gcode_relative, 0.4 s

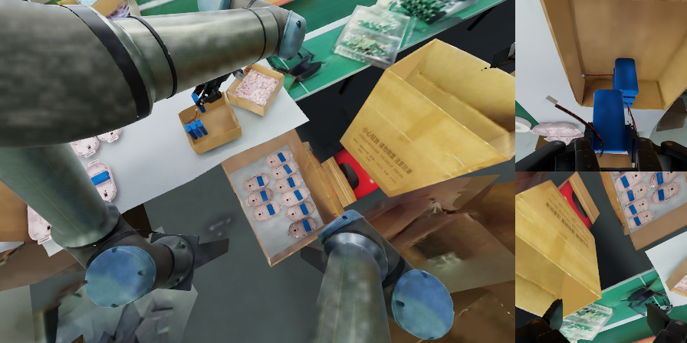R 374 -368 436, 49 0 -87, 2 100 1, 88. L 531 260 151, -35 68 -65, -87 -49 -5, 36. Camera 110 5 646, 32 5 -95, 7 -100 -3

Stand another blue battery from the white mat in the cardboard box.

T2 G91 G1 X-0.2 Y-0.8 Z-9.2 A0.1 B0.3 C0.1 S0.0
